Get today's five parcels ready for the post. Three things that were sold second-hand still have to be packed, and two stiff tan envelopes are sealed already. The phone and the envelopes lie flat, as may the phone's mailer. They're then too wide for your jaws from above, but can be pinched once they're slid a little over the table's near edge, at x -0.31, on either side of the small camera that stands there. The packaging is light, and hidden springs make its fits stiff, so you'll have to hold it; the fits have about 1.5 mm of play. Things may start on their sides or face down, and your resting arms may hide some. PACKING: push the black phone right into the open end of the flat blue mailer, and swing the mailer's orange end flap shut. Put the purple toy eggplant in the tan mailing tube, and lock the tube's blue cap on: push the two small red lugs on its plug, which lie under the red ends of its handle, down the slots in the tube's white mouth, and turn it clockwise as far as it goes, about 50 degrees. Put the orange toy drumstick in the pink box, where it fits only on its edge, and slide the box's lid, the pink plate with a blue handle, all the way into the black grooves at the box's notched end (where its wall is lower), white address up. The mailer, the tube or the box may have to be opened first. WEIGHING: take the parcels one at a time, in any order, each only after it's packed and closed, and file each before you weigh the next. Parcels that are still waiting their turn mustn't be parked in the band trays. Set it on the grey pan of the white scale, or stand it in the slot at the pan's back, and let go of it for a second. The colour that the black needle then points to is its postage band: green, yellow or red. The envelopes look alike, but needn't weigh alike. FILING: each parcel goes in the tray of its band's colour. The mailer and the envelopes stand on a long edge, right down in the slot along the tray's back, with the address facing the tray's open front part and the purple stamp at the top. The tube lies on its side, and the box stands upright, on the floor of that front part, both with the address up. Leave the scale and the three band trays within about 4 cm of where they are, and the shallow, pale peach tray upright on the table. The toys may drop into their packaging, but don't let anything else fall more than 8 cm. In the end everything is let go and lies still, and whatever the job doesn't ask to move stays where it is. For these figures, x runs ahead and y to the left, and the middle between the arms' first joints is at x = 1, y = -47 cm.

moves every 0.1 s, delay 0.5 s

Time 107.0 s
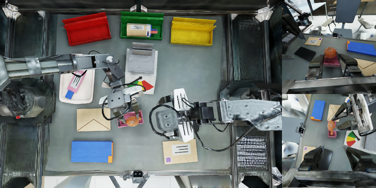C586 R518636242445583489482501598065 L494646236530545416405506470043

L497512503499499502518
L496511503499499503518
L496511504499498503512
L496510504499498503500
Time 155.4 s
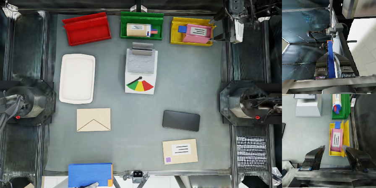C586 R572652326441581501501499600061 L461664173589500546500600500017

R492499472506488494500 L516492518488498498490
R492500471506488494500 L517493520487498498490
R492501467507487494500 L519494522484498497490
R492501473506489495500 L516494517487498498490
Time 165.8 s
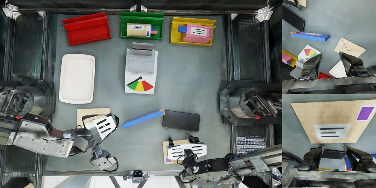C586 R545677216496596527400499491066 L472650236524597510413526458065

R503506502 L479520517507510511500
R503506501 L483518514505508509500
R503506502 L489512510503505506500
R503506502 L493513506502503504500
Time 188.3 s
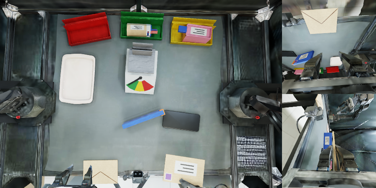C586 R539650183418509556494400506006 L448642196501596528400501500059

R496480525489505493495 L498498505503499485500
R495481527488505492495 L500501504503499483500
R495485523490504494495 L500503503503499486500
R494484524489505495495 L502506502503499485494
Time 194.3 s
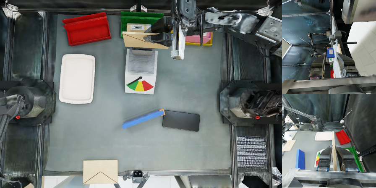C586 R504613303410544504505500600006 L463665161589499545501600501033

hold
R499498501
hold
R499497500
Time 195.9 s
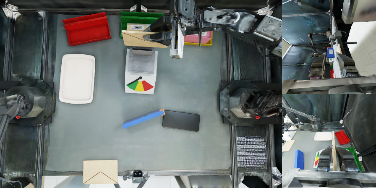C586 R503613303410543505505499600006 L463665161589499545501600501033

R503517499
R503519499
R503520500
R503522499
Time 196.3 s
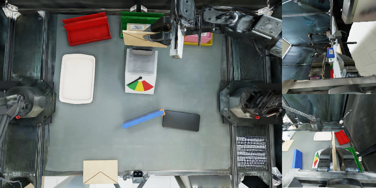C586 R504616304409542505505499600006 L463665161589499545501600501033

R503523498
R503524498
R503522499
R503518498
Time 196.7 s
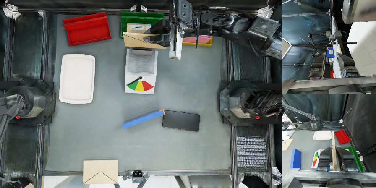C586 R504619305409542505505499600006 L463665161589499545501600501033

R503516498
R503516498
R503515498
R503513497
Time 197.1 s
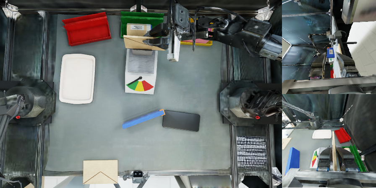C586 R503625305409542506506499600006 L463665161589499545501600501033

R503513497
R502515498
R502515498
R503513498500500498540
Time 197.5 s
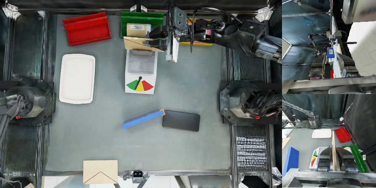C586 R503628305409541506506499600006 L463665161589499545501600501033

R504510497500500498540
R504508498499500499530
R503507496499500499510
R503507496
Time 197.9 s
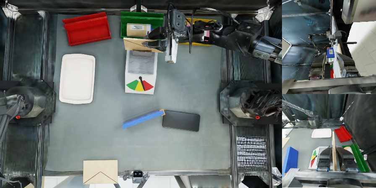C586 R503630305409541506506500600006 L463665161589499545501600501033

R503506496
R503505497
R501503499
hold
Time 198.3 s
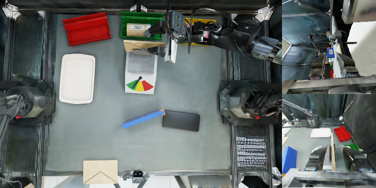C586 R503631306409541507507499600045 L463665161589499545501600501033

hold
hold
hold
hold
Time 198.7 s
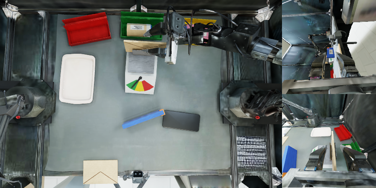C586 R504633305410542507507499600045 L463665161589499545501600501033

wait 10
R501500499499500492500 L498509496499500500500
R502501499499500485500 L496518493499501501500
R501496501501499481500 L496526495
R500492501504498480500 L497529497
R500491503505497480500 L498521507
R500492503505497482500 L499512514
R500494504504497487500 L499504514
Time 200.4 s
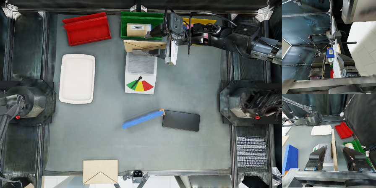C586 R505635304413549505508503600045 L463667161589499545501600501033

R500495504503498489500 L500500513
R499495503502499491500 L500496511
R498494503502500492500 L501493510
R497495502501500493500 L502492510
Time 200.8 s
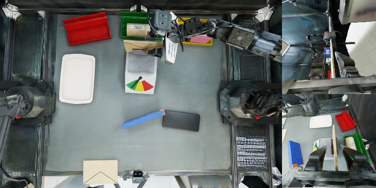C586 R506636304428569504508503600045 L462675161590500544500600501033

R497494502502499494500 L503493509
R498495503501499490500 L503493506
R498494502501499485500 L503492503
R498494501500500482500 L503492501497499499500
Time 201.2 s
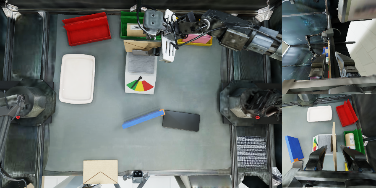C586 R507636304440580503507501600045 L461678166590499544500600502033

R498494501500499481500 L503492501497499499500
R499494502501499480500 L502493500
R500494502501499480500 L503493501
R500493501501499481500 L502494501
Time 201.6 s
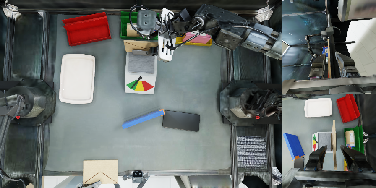C586 R508636304450587502507501600045 L461678169590499543500600502033

R500494501500500481500 L501497501
R500493502500500481500
R500493501500500481500
R500493501501500481500
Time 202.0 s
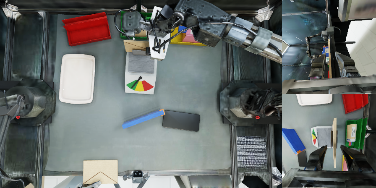C586 R509637304475597500506501600045 L461677169590499543500600501033

R501492501501500481500
R499492501501500488500
R498492501501500496500
R498492502
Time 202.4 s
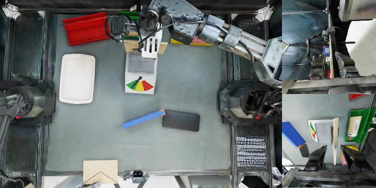C586 R510637304501600498506501600045 L462676169590500544500600500033

R497492502502500502500
R498492502503500502460 L500500501500500500468
R498492502502500502460 L500501500500500500468
R497493501502500502469 L500501500501500500482
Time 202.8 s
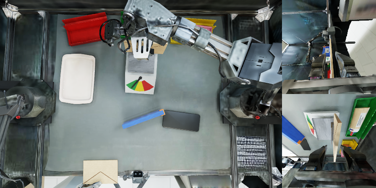C586 R511637303523597497506502600045 L462676169590500544500600500033

R497494500501500502489 L500500499501500500495
R499495500501500502495 L500500499500500500495
R500497500501500501495 L501500500500500500495
R501497500500500501495
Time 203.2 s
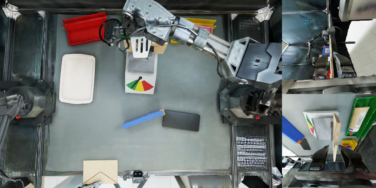C586 R511637304523597498506501600021 L462676169590500544500600500012

R501497499
R502498499
R501498500
hold
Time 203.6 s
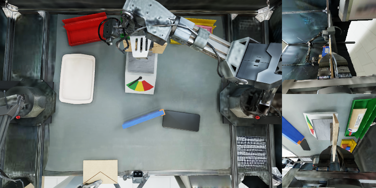C586 R510636304522598499506500600006 L462676169590500544500600500006

hold
hold
hold
hold
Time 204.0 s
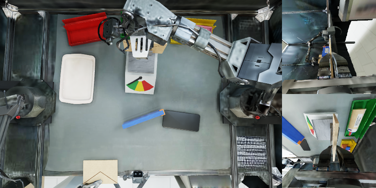C586 R510636304521598499506500600006 L462676169590500544500600500006

hold
R504492499
R508484499
R513473499
R516467499
R517466499
R515464500
R516474505501509500495
R517484509501518499495
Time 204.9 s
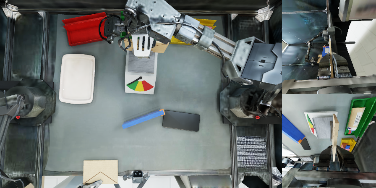C586 R512632304521598499506500600006 L462676169590500544500600500006

R516493513501523499495
R516497513500524499495
R515499513500524499495
R515503512499524498495
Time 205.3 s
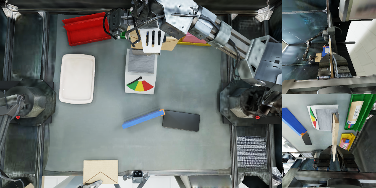C586 R518621302522598498506501600006 L462676169590500544500600500006

R514505511499524498495 L499489501
R514506511499524498495 L499477501
R512506510499521498495 L499465509
R509506509499519499495 L500459515
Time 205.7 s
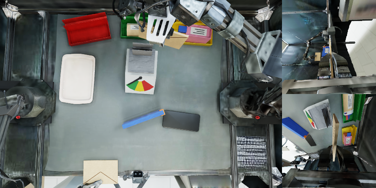C586 R523617305521598493533500595006 L462676169590500544500600499006

R507506508499516499495 L499463517
R507506508499515499495 L501465519499500500495
R506506507500516499495 L503464522498500500495
R506507507500516499495 L503461522496500500495
